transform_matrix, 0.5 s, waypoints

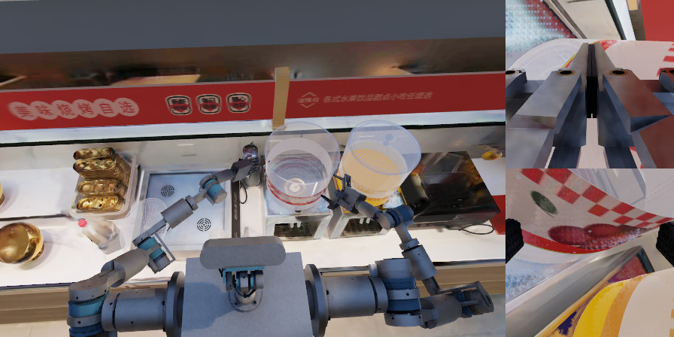R 538 -375 440, 77 31 -55, 63 -47 62, 93. L 684 -117 436, 55 -71 -44, 23 -38 90, 0. Camera -159 -5 1613, 56 -3 -82, -6 -100 0
right matrix: 0.065 0.634 0.771 0.538 0.826 -0.467 0.314 -0.375 0.559 0.616 -0.554 0.440; gripper: 0.093
left matrix: 0.801 0.225 0.554 0.684 0.596 -0.378 -0.708 -0.117 0.050 0.898 -0.437 0.436; gripper: 0.000

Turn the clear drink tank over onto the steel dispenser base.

right matrix: 0.045 0.626 0.779 0.538 0.829 -0.458 0.321 -0.373 0.557 0.631 -0.540 0.436
left matrix: 0.805 0.210 0.555 0.683 0.591 -0.381 -0.712 -0.120 0.062 0.900 -0.431 0.434
